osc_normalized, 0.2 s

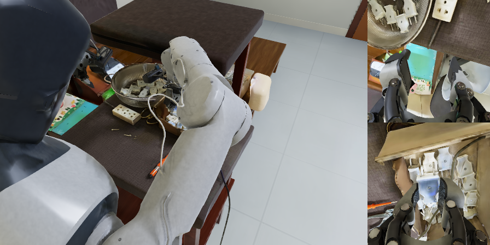R 521 -7 86, 12 21 -97, 96 -27 6, 28. L 458 285 151, 29 -22 -93, -95 -15 -26, 53. Camera -81 -367 714, 62 33 -71, 47 -88 0

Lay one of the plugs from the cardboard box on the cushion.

[-0.005, -0.004, 0.005, -0.002, 0.001, -0.006, 0.74, 0.000, 0.000, 0.000, 0.000, 0.000, 0.000, 0.13]
